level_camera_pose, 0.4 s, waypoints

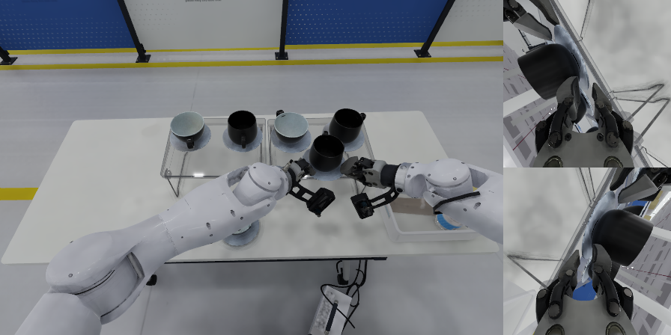R 257 615 419, -61 57 55, -50 -82 29, 22. L 141 616 416, 59 57 57, -50 81 -30, 21. Camera 780, -2 82 57, 100 2 0
R564654355439557555450418529022 L535654354559557557450581470021

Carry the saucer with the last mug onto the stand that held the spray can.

R569649351439557555450419530022 L529648351559557557450581470022
